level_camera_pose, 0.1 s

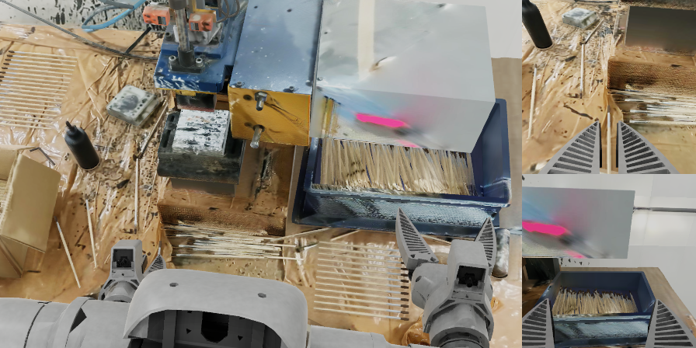R 274 837 506, 14 32 94, 99 -1 -14, 119. L -205 1085 567, 3 68 74, 100 -3 -1, 18. Camera 1147, 0 82 58, 100 0 0
R568709377514532594599499486119 L449771392503568574600497499018

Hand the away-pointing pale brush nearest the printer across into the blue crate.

L449774392502569572600498499020
